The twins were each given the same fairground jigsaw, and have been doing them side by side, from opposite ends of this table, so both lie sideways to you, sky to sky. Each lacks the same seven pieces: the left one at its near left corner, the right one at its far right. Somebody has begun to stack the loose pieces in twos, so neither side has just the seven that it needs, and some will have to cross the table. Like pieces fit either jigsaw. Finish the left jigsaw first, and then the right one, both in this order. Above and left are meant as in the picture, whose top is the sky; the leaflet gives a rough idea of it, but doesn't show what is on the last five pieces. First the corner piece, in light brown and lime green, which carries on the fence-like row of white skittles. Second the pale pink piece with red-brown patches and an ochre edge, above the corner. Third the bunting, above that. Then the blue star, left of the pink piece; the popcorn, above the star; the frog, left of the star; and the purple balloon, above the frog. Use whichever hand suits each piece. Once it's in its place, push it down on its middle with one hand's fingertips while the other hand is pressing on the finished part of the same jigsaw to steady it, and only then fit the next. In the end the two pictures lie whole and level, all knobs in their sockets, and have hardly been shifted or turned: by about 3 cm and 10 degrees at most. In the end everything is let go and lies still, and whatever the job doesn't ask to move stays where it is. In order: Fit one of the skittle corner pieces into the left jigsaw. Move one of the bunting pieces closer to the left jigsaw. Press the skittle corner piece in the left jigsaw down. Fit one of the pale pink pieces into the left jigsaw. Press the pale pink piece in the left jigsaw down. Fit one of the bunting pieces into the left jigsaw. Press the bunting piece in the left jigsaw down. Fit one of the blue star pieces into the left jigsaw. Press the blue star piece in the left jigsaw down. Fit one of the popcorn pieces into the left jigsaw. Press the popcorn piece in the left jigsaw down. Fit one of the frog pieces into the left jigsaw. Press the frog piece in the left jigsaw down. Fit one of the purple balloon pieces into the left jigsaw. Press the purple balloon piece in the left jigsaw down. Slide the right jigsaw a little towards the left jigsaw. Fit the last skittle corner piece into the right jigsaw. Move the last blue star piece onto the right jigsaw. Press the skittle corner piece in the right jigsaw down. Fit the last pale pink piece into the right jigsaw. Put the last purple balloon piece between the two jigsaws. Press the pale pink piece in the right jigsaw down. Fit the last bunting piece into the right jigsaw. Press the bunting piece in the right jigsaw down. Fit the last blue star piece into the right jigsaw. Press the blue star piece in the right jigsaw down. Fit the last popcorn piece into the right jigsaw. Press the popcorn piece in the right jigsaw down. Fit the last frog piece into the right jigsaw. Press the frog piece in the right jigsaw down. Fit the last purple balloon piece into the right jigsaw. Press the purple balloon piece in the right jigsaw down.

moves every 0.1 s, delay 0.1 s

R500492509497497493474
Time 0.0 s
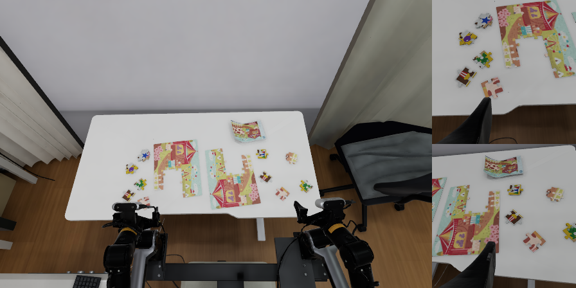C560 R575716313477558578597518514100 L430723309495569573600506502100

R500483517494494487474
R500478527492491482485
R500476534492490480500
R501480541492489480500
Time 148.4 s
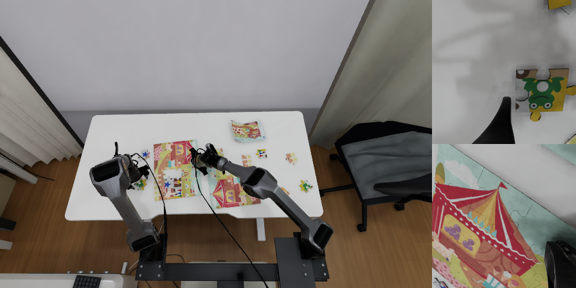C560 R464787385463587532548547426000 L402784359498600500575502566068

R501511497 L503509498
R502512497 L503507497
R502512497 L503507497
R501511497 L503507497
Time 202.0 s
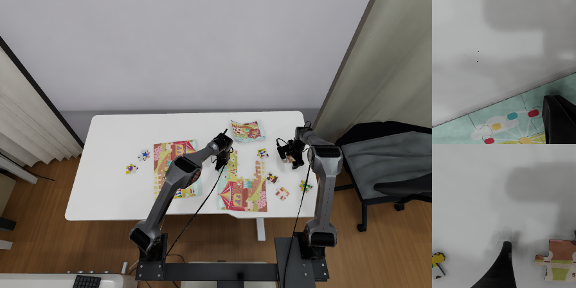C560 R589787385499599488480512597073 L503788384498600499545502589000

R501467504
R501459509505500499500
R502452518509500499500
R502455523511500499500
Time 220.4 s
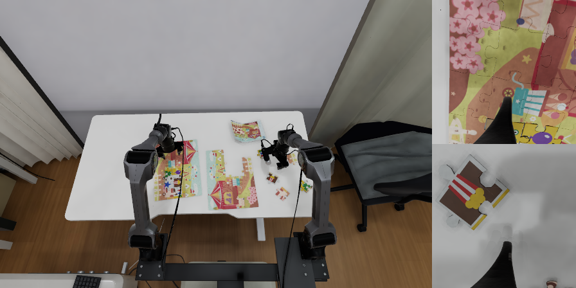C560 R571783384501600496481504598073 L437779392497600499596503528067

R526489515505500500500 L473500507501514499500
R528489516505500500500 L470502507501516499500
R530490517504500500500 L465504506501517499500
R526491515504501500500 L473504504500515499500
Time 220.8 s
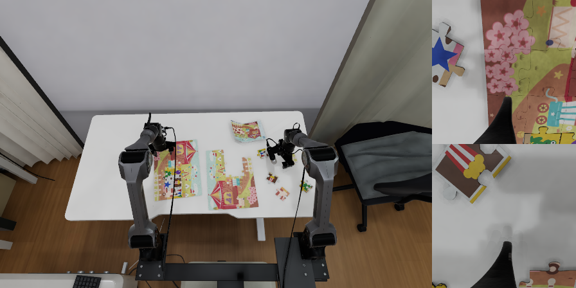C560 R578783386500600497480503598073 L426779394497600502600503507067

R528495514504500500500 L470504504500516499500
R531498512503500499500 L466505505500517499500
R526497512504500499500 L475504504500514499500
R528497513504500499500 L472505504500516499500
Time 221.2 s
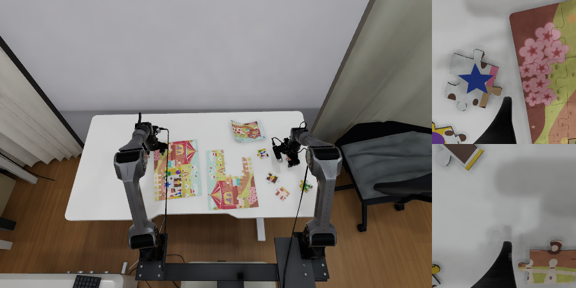C560 R584784387500600497479503598073 L417780395497600502600503491067

R529498513504500499500 L470505503499516499500
R527497513504500499500 L475504503500515499500
R520497511504500499500 L477505502500513499500
R513496510504501499500 L480505502500511498500
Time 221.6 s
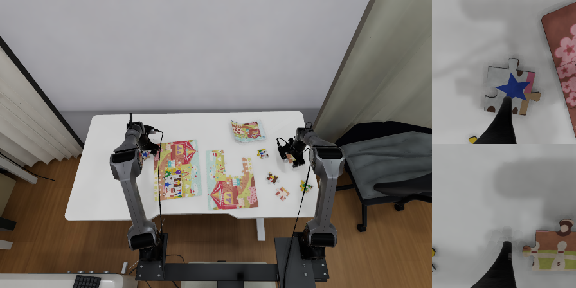C560 R590785388500600496478504597073 L407781396497600502596503474067

R509496510504501499500 L482505503500510498500
R508496511505501499500 L486504502500509498500
R508495511505501499500 L488503502500507499500
R508494511505501499500 L492502501500505499500
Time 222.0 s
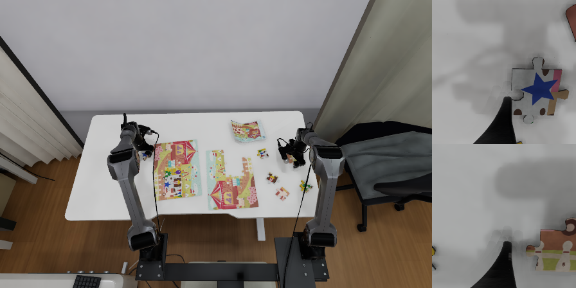C560 R591787387500600496478504597073 L401783397498600501592503462067

R508495510505501499500 L497504500
R507497510505501499500 L501507499
R507498509505501499500 L502509499
R506499508504501499500 L503510498
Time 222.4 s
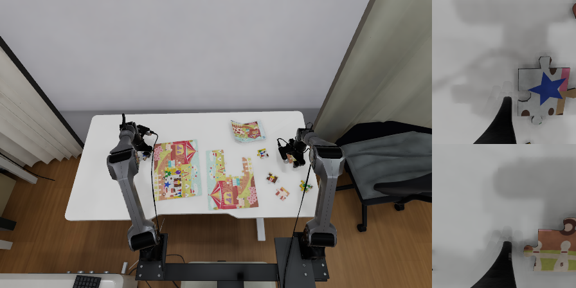C560 R591787388500600497478503597073 L400784397498600501592502460067

R506498507504501499500 L503509498
R507496507504501499500 L502506499
R507495508504501499500 L501505499
R507494508504501499500 L501504499
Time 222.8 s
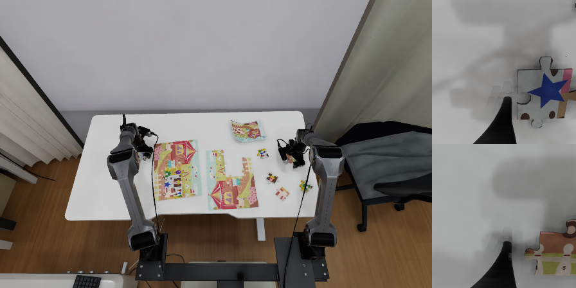C560 R591788388500600497478503597073 L400785396498600501592502460067

R507494508504501499500 L501503499
R507494508504501499500 L501503499
R506494507503501500500 L501502500
R505495506
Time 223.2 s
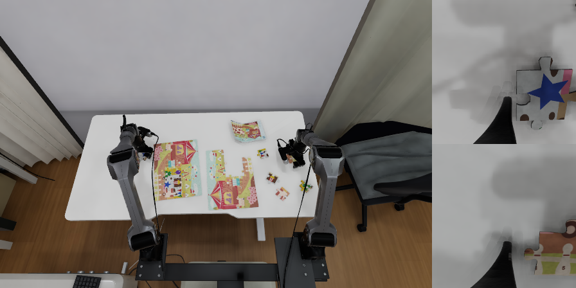C560 R591788388500600497478503597073 L400786396498600501592502460067

R504495505
R502495505
R501496504
R500497503
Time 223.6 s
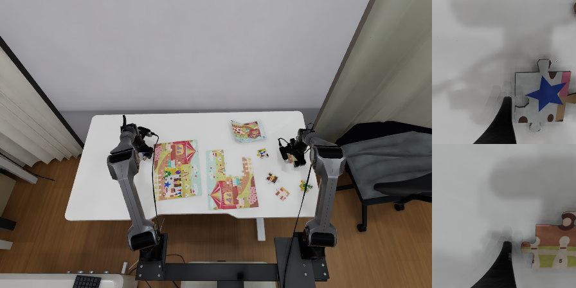C560 R592787389500600499479501598073 L401786396499600501592501460067

hold
hold
hold
hold
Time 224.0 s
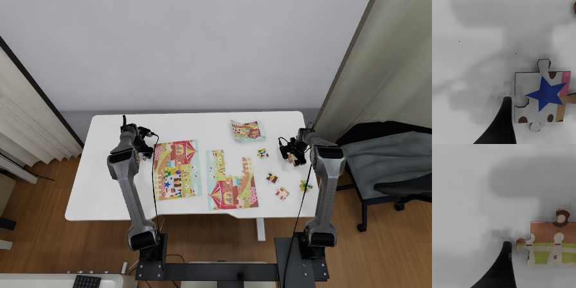C560 R592787390500600500478500598073 L401786396499600501592501460067

hold
R500504500 L499504500
R500506501 L499506501
R500509502 L498508501
R500510501 L498506502
R500511497 L498504501
R500511494498500500500 L499503499
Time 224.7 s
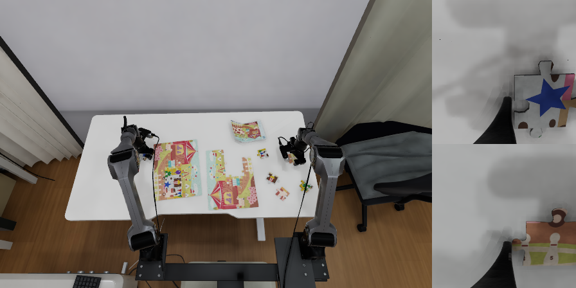C560 R592788391500600500478500598073 L401788396499600500592501460067

R500510493 L499504498500500499500
R500509493 L499504498
R500509493 L499504498
R500508495498500500495 L499503498500500500495
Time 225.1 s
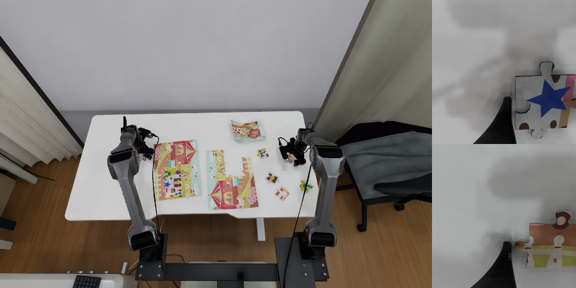C560 R592788390500600500478500598073 L401788396500600501592501460067

R500508495498500500495 L499504498499500500495
R500508495498500500495 L500504497499500500495
R500506496499500500495 L501503497499500500495
R500505496499500500495 L501503497499500500495
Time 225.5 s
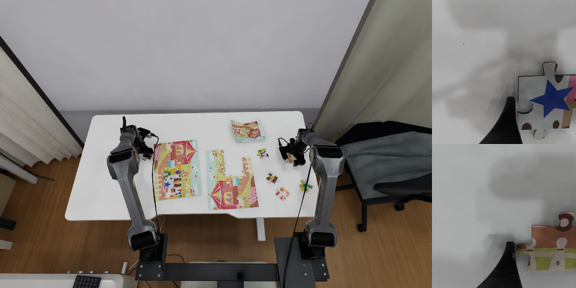C560 R592789390500600500478501598066 L400788396499600502592501460059

R500505496499500500495 L501503497499500500495
R500505496499500500495 L501503496499500500495
R500505496499500500495 L501503496499500500495
R500504497499500500495 L501503497499500500495
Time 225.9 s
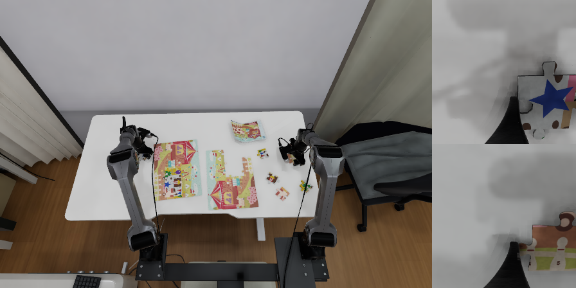C560 R592789390500600500478501598062 L400788396499600502592502460056

R500504497499500500495 L501502497499500500508
R500504497499500500495 L500502497
R500504497499500500508 L500502498
R500504497 L500502498
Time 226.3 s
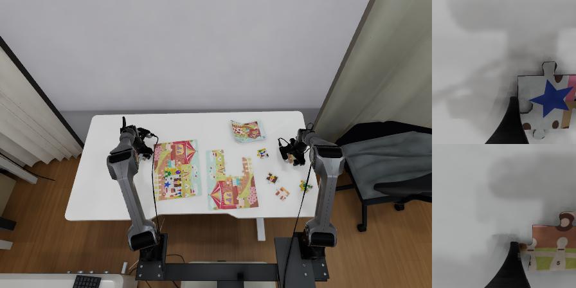C560 R592789390500600500478501598061 L400788396499600503592502460056

R500504497 L500502498
R500504497 L500502498
R500504497 L500502498
R500504497 L500502498
R500504497 L500502499
R500504497 L500502498
R500504497 L500502498
R500504497 L500502498
R500504497 L500502498
R500504497 L500502498
R500504497 L500502499
R500494499 L500493500
R500485501500500499500 L499485501
R493483502 L513483495500499500500
R486482505501501500500 L526481490501497500500
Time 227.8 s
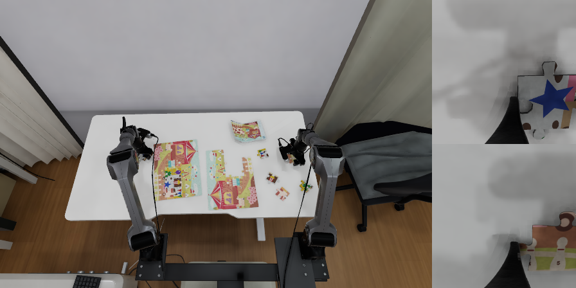C560 R592789390500600499478501598061 L401788395500600501592501460056

R481480508 L536479488502496500500
R484481508 L528480499504497501500
R484480510502501500500 L527479503506498502500
R482479512502502499500 L529478503507497502500
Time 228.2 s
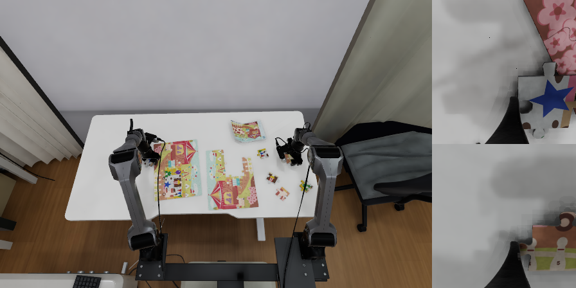C560 R588787389500600498479502598061 L411787387501600495593497463056

R480478513502502499500 L535477500507497501500
R483480512 L525479506507498501500
R484481511502501500500 L526480506507498501500
R482482511 L530480504508498501500
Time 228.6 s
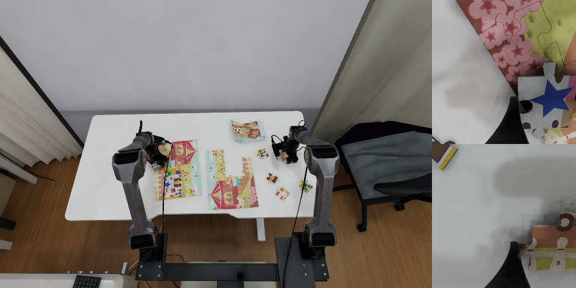C560 R583785391500600498481502598061 L421786382501600495594497465056

R479482512502502500500 L536480501508498501500
R483484510 L528481506508499501500
R482485510 L528481506507499501500
R481486509501501499500 L531481504507500501500
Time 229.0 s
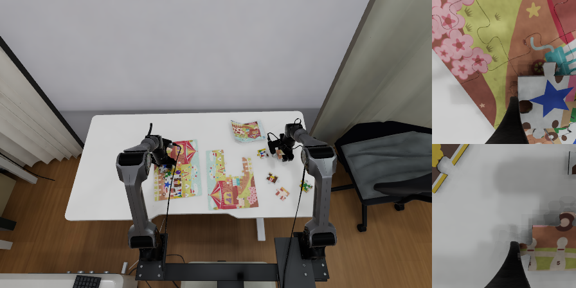C560 R577783393500600499483501599061 L432785377500600495594498467056

R478486510501502499500 L537482500507500500500
R483487508 L528483505507500500500
R483488508 L529483505508500500500
R482488508501501500500 L533483504508500500500
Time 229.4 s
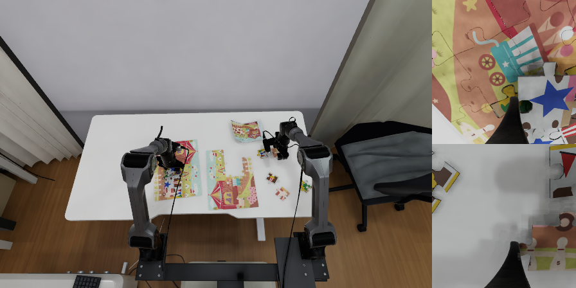C560 R572782395500600499484501599061 L441784373500600495594499466056

R479488509501502500500 L540483501507500500500
R483489508 L531484505507500499500
R482489508 L531485504507500499500
R481489508501502499500 L535485503507501498500
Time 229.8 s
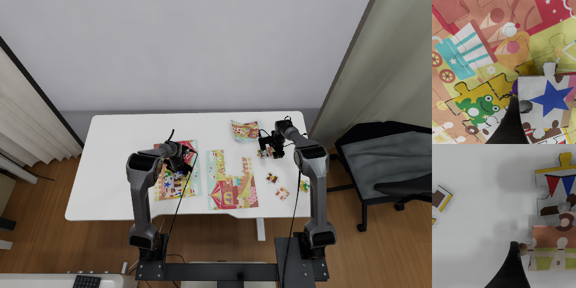C560 R567781396500600499486501599061 L452784368498600495594500465056

R477488509 L542485500507501498500
R482488507 L533485504507501498500
R482488507502502500500 L533485504507501498500
R481489507 L537486502507501498500
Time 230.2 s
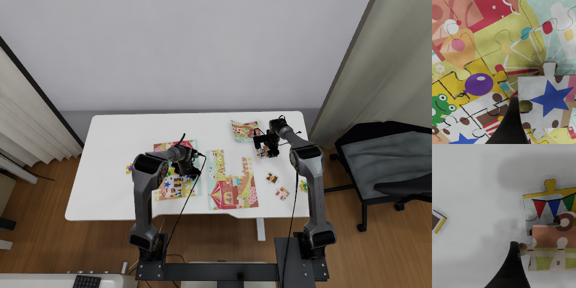C560 R561781398500600499488501599061 L461783364498600495593500464056

R479490508501503500500 L544486499507502498500
R482490507 L535486503507501498500
R482489506 L535486503507501497500
R480489507501502499500 L538488501506501497500
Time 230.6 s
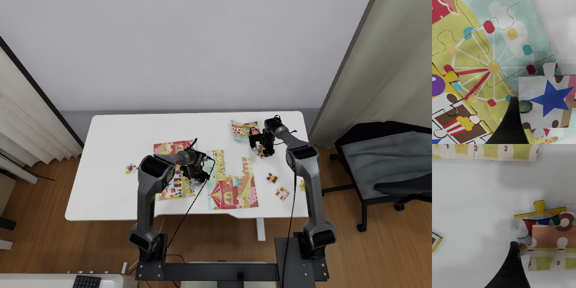C560 R556781399500600499490501599061 L471783360497600496592501462056

R476489508 L545489498506501497500
R482489506 L536489502506501497500
R482490505502501500500 L538490503505500497500
R481492505502502500500 L541490502505500497500
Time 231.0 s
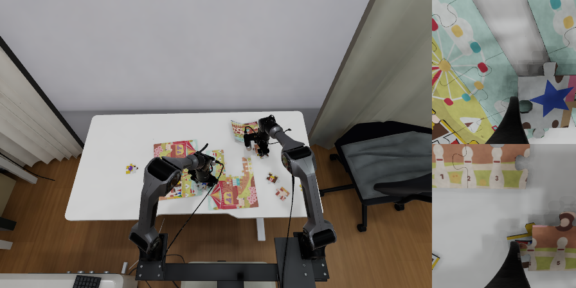C560 R550781400500600499492501600061 L481784355497600497592502461056

R478493505502503500500 L549491499505501497500
R482492504 L538490501505501497500
R482491504 L536491500505500497500
R483491505501502499500 L535492501504500497500
